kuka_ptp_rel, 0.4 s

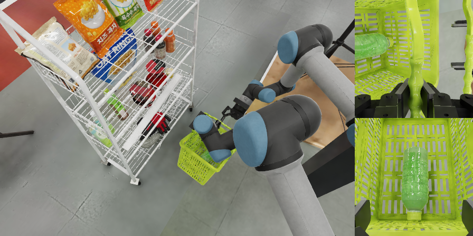R joints -215 -1 85 -136 -39 -135, 552 -235 340, 12 86 -50, 99 -14 0, 85. L joints -211 -25 95 -169 -113 -23, 580 -57 511, -8 -41 -91, -16 -89 42, 8. Camera 437 509 1620, 27 -43 -86, -85 -53 0

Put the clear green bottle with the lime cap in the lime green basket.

R: PTP_REL {A1 -3.24, A2 -0.54, A3 -1.81, A4 4.82, A5 -2.24, A6 -3.41}
R: GRIP(84.7)
L: GRIP(0.0)
